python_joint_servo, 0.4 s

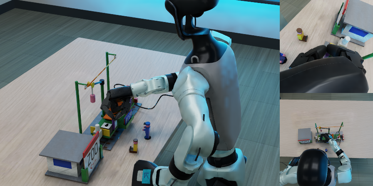R joints -34 -20 34 8 -20 13 4, 287 24 85, -20 72 -66, 89 43 19, 0, tips -9 80 122, -7 86 119, -47 42 56. L joints 43 69 -19 -8 -2 -32 32, 60 184 59, -6 -82 -57, 100 -7 -1, 0, tips 8 76 122, 7 83 124, 46 40 54. Camera -291 1056 861, 37 -79 -50, -91 -42 0
right.servo_j([-0.589, -0.353, 0.594, 0.146, -0.348, 0.235, 0.063])
right.gripper.move(0.000)
right.move_thumb(-0.009, 0.080, 0.122)
right.move_index(-0.007, 0.086, 0.119)
right.move_middle(-0.047, 0.042, 0.056)
left.servo_j([0.753, 1.208, -0.325, -0.147, -0.032, -0.552, 0.550])
left.gripper.move(0.000)
left.move_thumb(0.008, 0.076, 0.122)
left.move_index(0.007, 0.083, 0.124)
left.move_middle(0.046, 0.040, 0.054)

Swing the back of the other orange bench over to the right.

right.servo_j([-0.583, -0.368, 0.589, 0.070, -0.351, 0.287, 0.086])
right.move_thumb(-0.009, 0.080, 0.121)
right.move_index(-0.007, 0.086, 0.120)
